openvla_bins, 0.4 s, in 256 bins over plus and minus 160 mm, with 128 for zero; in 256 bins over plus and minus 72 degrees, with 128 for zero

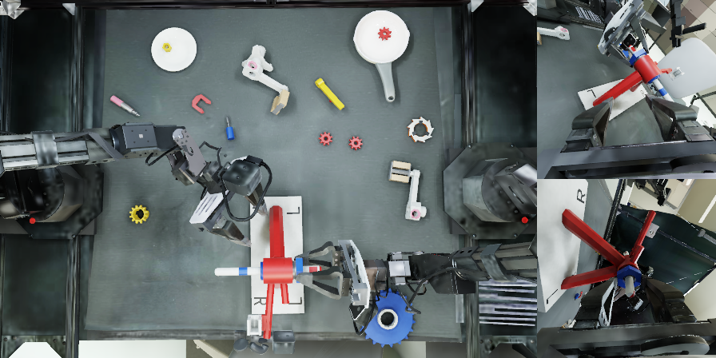R 59 163 677, -100 4 1, 0 35 -93, 43. L -26 89 702, 61 68 40, -45 72 -53, 61. Camera 832, -1 -6 -100

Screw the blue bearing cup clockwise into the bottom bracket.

128 127 128 67 130 128 0 128 128 128 128 128 128 255
